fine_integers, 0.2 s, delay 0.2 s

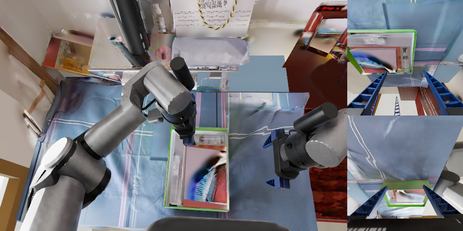R 325 -216 154, 1 25 -97, -100 2 -1, 100. L 431 1 165, 0 -21 -98, 100 -1 0, 99. Camera 144 -11 935, 39 10 -92, 5 -100 -8
32489,-21552,15417,-20597,21042,2555,10007,43115,92,16527,21164,21035,-2270,9911

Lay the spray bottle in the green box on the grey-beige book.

32476,-21555,15408,-20595,21038,2552,10096,43187,110,16828,21139,21022,-2292,10068
